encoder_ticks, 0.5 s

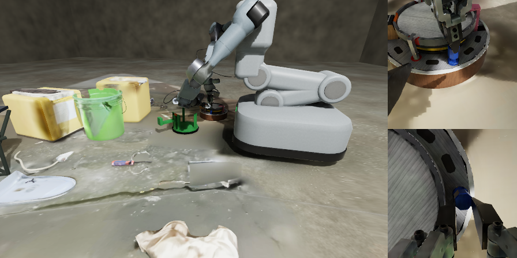R joints 20 42 -115 103 -38 15 -35, 239 -278 103, -14 1 -99, 4 100 0, 18. L joints 21 -76 61 -58 -29 -19 49, 263 -202 144, -40 -81 -42, -89 45 0, 100. Camera 43 1275 603, 20 -89 -40, -98 -22 0
2279,2527,737,3220,1616,2215,1653,18,2290,1186,2746,1394,1721,1828,2606,100

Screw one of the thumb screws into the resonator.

2219,2445,823,3215,1813,2070,1622,11,2290,1186,2746,1394,1721,1828,2606,101
